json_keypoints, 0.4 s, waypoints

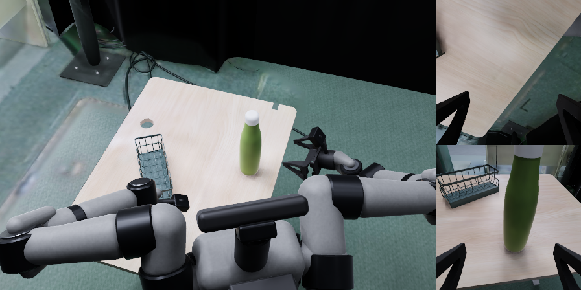R 446 -251 193, 59 76 -29, 80 -60 5, 89. L 295 189 161, -1 1 -100, -100 -2 1, 89. Camera -394 130 1285, 64 -12 -76, -18 -98 0
{"right": {"points": [376.1, -341.7, 227.7, 403.0, -218.1, 190.8, 490.0, -283.4, 196.1]}, "left": {"points": [295.7, 187.3, 280.6, 240.0, 187.6, 161.1, 349.3, 189.6, 160.2]}}

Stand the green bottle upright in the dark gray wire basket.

{"right": {"points": [385.4, -343.0, 211.8, 420.2, -217.6, 191.3, 503.4, -287.8, 192.0]}}
